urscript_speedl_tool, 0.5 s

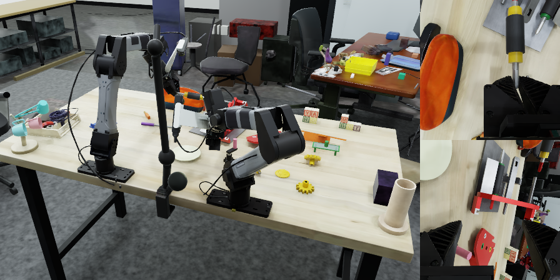R 16 613 1194, -6 53 85, 5 -85 53, 93. L -136 587 1457, 53 84 9, -11 17 -98, 9. Camera 740, 0 49 87, 100 0 0

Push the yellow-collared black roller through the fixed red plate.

speedl(in_tool([0.000, 0.000, 0.000, 0.00, 0.00, 0.00]), a=5) # right
rq_move(0) # right
speedl(in_tool([0.007, -0.062, 0.108, -0.16, 0.31, 0.57]), a=5) # left
rq_move(255) # left
